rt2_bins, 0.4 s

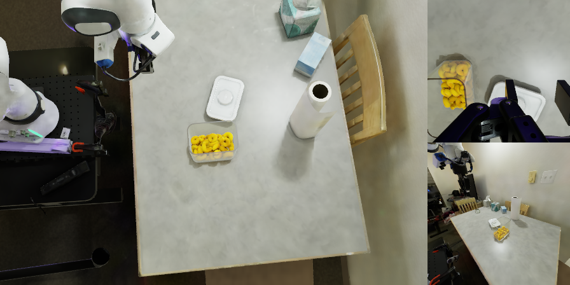R 437 -3 381, -1 -1 -100, 5 100 -1, 40. Camera 561 -501 1379, 2 25 -97, 99 -10 0

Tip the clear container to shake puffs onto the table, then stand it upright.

0 139 109 111 113 109 79 138
